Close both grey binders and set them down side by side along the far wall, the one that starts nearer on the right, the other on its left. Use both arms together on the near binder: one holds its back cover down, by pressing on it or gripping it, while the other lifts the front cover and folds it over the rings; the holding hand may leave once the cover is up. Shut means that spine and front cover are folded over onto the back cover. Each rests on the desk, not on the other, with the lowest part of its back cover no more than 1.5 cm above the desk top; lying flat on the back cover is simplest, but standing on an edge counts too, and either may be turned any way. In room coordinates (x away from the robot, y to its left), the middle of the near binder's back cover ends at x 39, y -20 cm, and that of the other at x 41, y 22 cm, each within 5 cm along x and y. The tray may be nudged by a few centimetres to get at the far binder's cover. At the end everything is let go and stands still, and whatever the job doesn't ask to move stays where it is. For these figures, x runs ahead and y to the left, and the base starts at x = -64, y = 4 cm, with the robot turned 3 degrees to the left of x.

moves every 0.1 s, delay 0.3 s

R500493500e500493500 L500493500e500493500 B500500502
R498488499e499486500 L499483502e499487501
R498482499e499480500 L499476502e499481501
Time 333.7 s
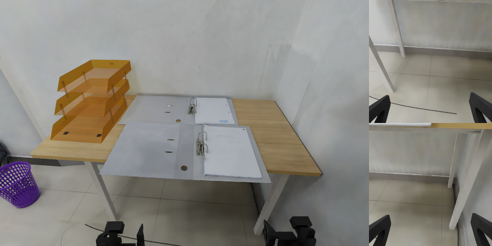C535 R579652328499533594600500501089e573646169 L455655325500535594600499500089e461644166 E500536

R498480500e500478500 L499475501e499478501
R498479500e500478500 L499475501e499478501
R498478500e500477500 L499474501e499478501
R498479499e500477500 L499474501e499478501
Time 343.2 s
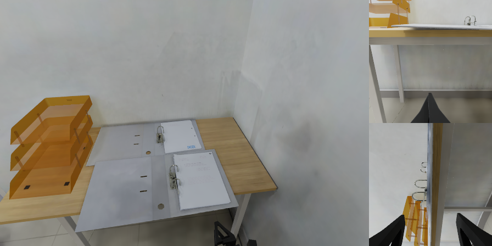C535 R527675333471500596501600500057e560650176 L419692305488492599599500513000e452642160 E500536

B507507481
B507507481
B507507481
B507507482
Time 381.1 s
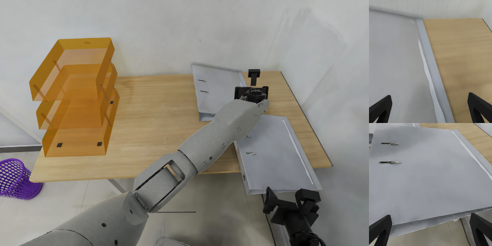C554 R577651293514546588598507481087e588629137 L571647401522555581598486483084e481632282 E516555

R500504491 L451494466505496498494e475524448
R500506488 L452493461505497498492e472522447
R500506488 L445494462505496499495e469519445
R500508489 L441496464505495499491e469516444
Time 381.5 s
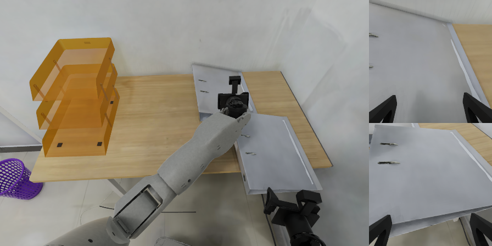C554 R578651292514545588598507481087e588628136 L550646392514549586599488491073e468642268 E516555

R499510491500499500500 L441497464505495499494e470512443
R499513494499498501500e507493496 L453508468504494499492e482509446
R500517496 L463519473503492499495e494506450
R500516498 L479526482502493499494
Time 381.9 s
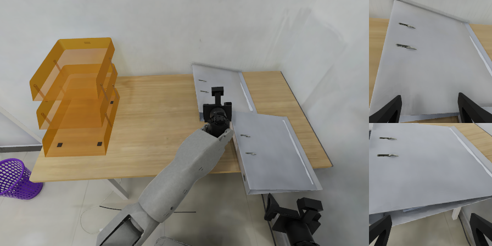C554 R578653288514545588598508481087e588625133 L531646380510545589599488495062e459649250 E516555

R499514499 L493525489501494498500
R498511500 L499515495501496498500e523500479
R500509500499499500500 L499507498501496498500e527500480
R500504501e507498503 L503503498501497497500
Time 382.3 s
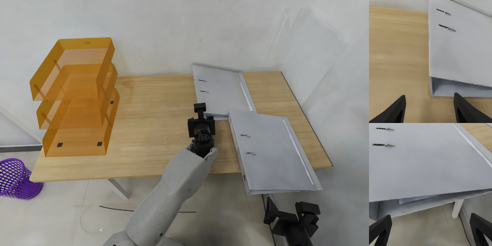C554 R578659287513546588598507482087e590624132 L516657370499543590599490505053e455651234 E516555

R500502500 L507502497
R500501500 L501496501
L501493503e513498494
L502491504e514498495
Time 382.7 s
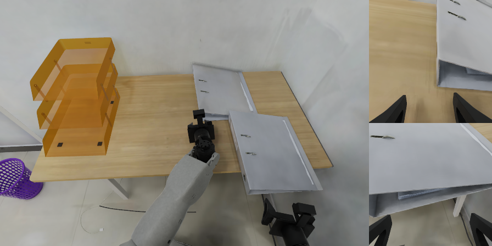C554 R578662287512546588598507483087e590624132 L515662369495543590599489510052e460652228 E516555

L504492502
L508493500
L505493501
L502493502
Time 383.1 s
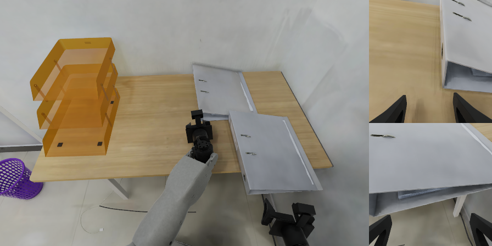C554 R578662287512546588598507483087e591624132 L513663369494542591599490511052e462652226 E516555

L501494502
L501496501
L501497500
L500498500
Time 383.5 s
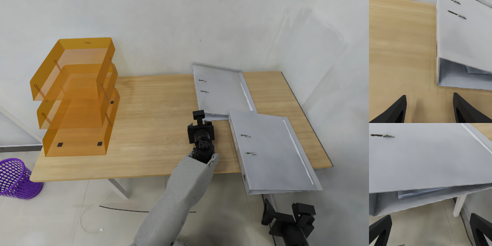C554 R578662287512546588598507483087e591624132 L515663369496542590599489510052e463651226 E516555

L500498500
L500498501
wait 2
R500500504 L501504507500500500495
R500502508499499500500 L503509514500500500495
R500503513498499500500 L503512522500500500490
R500502515498498500500 L503509525500501499493
R500501514 L502506523
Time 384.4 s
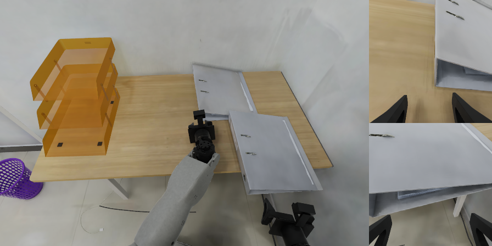C554 R578663287512546588598507483087e592625133 L515663370496542591599488510049e463651227 E516555

R500500508 L500502514
R499501505498499500500 L499500511500500500490
R498501505 L499500511500500500490
R499501506 L498501512500500500495
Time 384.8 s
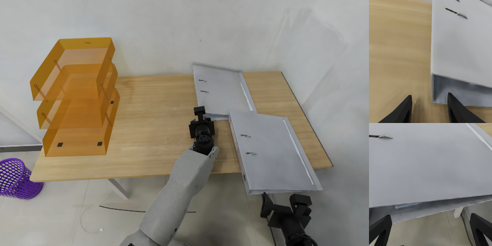C554 R579664293510548587599507485087e592628138 L516667378497542591599487509040e465651234 E516555

R500499506 L499499512
R499500505 L498498510
R499500504499499501500 L498499509
R499500504 L498500509
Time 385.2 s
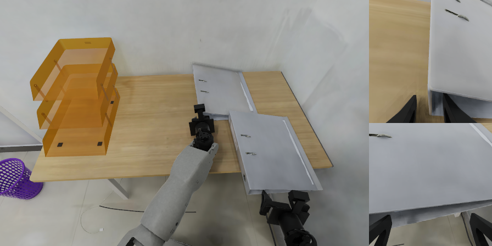C554 R578665294510549586599507485087e593630141 L517668382498542591599487509030e466651237 E516555

R500500504 L498500509
R500500503 L497499507
L498498505500500500470
L500498504500500500470
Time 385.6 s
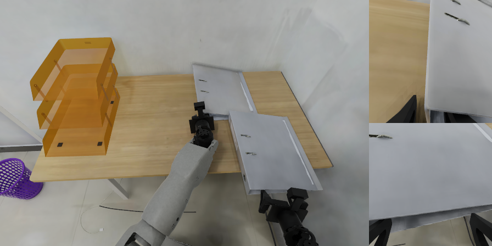C554 R578665296508550586599507486087e593631142 L517668385498542591599487509030e467650239 E516555

L498498502500500501485
L500499501
L500499502
L500499502
